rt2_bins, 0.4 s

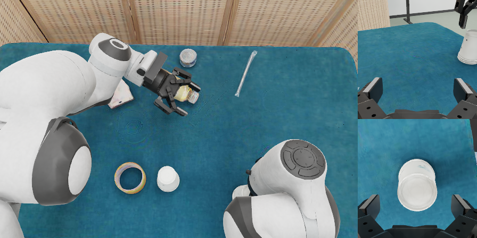R 336 -188 121, -1 0 -100, -98 20 1, 85. L 589 -7 130, -34 -88 -32, -93 36 0, 85. Camera 212 -7 860, 40 4 -92, 9 -100 -1

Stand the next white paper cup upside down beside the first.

0 127 123 128 128 128 128 1 128 128 128 128 128 128 0
